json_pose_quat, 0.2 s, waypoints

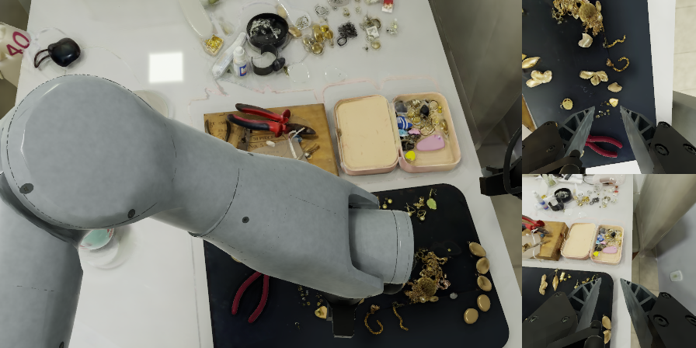R 406 -394 134, 56 7 -83, 12 -99 -1, 28. L 248 -125 67, 1 -2 -100, -99 14 -1, 39. Camera 99 -6 830, 43 -4 -90, -8 -100 0
{"right": {"position": [0.406, -0.394, 0.134], "rotation": [0.022, -0.954, -0.056, -0.293], "gripper": 0.028}, "left": {"position": [0.248, -0.125, 0.067], "rotation": [0.003, 0.657, -0.754, 0.009], "gripper": 0.039}}

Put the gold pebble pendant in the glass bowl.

{"left": {"position": [0.242, -0.134, 0.064], "rotation": [0.000, 0.650, -0.760, 0.006], "gripper": 0.040}}
